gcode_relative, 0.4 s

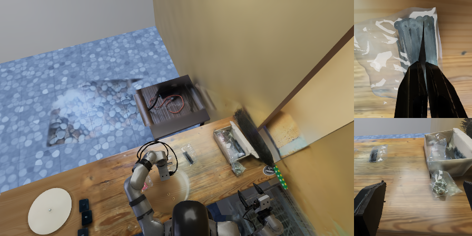R 169 -282 128, 89 38 -25, 38 -92 -5, 80. L 300 131 25, -3 1 -100, -27 96 1, 5. Camera 56 47 1041, 48 0 -88, -1 -100 0

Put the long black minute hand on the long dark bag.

T2 G91 G1 X-0.1 Y-0.2 Z-0.3 A0.0 B0.0 C0.0 S1.0
